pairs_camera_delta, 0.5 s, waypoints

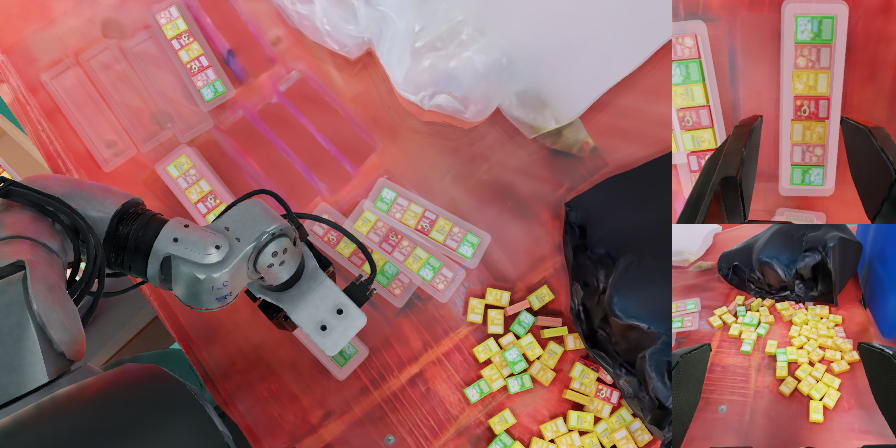R 73 271 723, 72 -54 43, 65 74 -16, 82. L -27 83 885, 23 42 87, -72 68 -14, 45. Camera 933, 0 -19 -98

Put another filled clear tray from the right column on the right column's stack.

R: position x=+0 y=+0 z=+0 | L: position x=+12 y=-46 z=+10 rotation rx=+1.6 ry=-2.6 rz=-3.8 grip=+1
